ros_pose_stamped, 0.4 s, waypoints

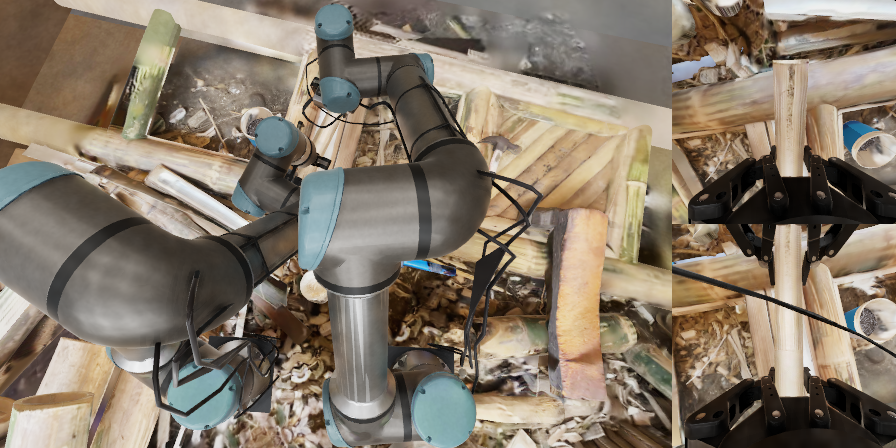R 695 15 177, -1 0 -100, 38 92 0, 46. L 548 76 170, 28 -12 -95, 39 92 0, 45. Camera 162 -29 1068, 23 3 -97, 5 -100 -2
right_pose: {position: {x: 0.6947, y: 0.0154, z: 0.1767}, orientation: {x: -0.196, y: -0.981, z: 0.002, w: 0.002}}
right_gripper: {position: 0.0457}
left_pose: {position: {x: 0.5481, y: 0.0760, z: 0.1702}, orientation: {x: 0.195, y: 0.969, z: -0.032, w: 0.149}}
left_gripper: {position: 0.0454}

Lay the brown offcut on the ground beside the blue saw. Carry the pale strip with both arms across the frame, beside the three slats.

right_pose: {position: {x: 0.7261, y: -0.0441, z: 0.1770}, orientation: {x: -0.229, y: -0.973, z: 0.001, w: 0.000}}
right_gripper: {position: 0.0059}
left_pose: {position: {x: 0.5827, y: 0.0255, z: 0.1688}, orientation: {x: 0.226, y: 0.963, z: -0.032, w: 0.147}}
left_gripper: {position: 0.0059}
